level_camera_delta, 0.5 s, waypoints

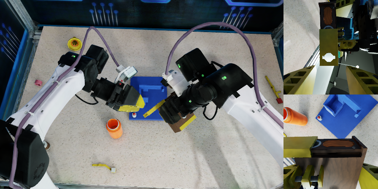R 107 629 252, -32 94 12, 74 17 65, 76. L -8 600 244, 88 35 -33, 31 -94 -16, 45. Camera 826, 1 90 43, 100 -1 0

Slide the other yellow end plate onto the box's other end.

R500500500500500500459 L493501496496499501499
